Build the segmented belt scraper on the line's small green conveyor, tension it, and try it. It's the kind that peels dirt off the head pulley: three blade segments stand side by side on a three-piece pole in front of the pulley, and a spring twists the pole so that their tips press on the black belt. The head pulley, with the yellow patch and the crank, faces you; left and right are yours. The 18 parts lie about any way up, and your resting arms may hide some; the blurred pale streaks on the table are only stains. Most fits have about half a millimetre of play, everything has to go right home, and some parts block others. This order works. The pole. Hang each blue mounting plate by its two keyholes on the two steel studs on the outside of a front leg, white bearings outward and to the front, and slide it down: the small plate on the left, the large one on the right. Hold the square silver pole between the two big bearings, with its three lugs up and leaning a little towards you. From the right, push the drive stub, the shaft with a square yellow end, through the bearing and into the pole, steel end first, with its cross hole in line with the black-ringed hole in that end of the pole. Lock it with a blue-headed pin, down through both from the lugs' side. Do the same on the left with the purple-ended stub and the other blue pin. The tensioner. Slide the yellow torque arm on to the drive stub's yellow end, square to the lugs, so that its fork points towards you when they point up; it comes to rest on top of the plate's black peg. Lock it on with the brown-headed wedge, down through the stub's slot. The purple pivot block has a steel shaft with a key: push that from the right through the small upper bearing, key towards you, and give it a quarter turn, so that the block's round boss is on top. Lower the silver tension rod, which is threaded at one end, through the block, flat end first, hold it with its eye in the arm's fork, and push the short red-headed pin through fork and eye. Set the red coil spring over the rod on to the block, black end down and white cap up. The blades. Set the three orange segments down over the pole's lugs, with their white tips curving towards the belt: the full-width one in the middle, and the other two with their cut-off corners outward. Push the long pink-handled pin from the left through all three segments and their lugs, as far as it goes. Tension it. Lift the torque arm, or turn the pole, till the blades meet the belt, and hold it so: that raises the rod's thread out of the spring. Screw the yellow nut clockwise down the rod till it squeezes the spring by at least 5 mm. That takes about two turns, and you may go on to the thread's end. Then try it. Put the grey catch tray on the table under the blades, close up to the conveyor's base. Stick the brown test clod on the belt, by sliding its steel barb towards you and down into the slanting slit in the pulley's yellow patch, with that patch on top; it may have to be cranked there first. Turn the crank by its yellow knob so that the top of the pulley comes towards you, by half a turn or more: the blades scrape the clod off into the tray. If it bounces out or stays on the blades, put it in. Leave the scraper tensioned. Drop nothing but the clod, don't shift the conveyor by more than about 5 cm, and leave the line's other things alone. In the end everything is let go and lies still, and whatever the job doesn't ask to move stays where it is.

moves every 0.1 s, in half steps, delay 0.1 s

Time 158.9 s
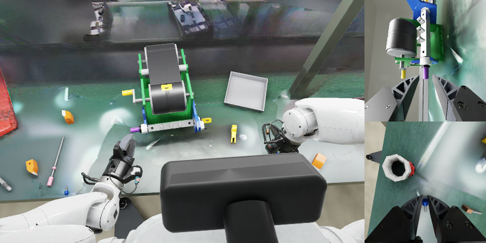C560 R586716339499600499461501592011e617594295 L458696347524519595504598480040e400623254

R504448502
R504470500
R506490500
R506500498
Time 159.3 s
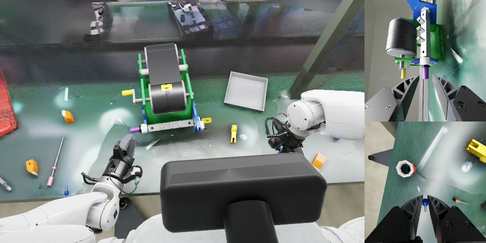C560 R586708340499600499461500592011e620590292 L458696347524519595504598480040e400623254

R506500498
R506500498
R506500498
R506500498
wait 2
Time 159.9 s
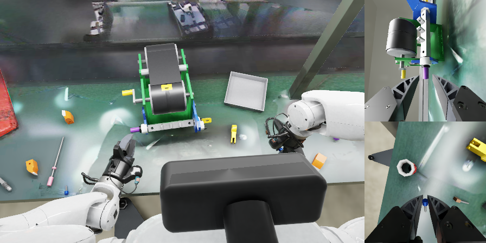C560 R586708340499600499461500592011e620590292 L458696347524519595504598480040e400623254

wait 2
R482500501500496500490e493500510
R434500501500486498490e473504532
R370502494500470498490e445508562
R315502476498458500490e418512580
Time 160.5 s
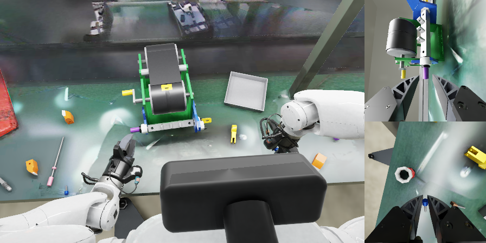C560 R579708340501600500455501589011e616590296 L458696347524519595504598480040e400623254

R291502452498452502490e399516585
R291498428500450504490e390518576
R314496414500454504490e391518562
R352494416500464504490e406516545
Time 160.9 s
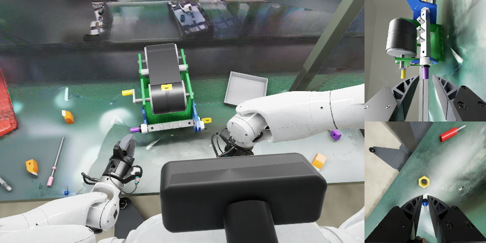C560 R540708330501600500430501571011e598593311 L458696347524519595504598480040e400623254

R406494441500476504490e438512525
R458498471498490502490e473506510
R486500493
R494500498
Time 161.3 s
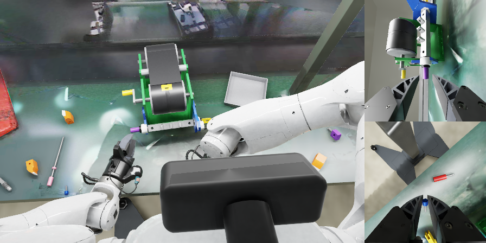C560 R525707320500600499421500561011e587595316 L458696347524519595504598480040e400623254

R496500498
R496500498
R496500498
R496500498
R496500498
R496500498
hold
R487504515e488504503
R464512545e463512511
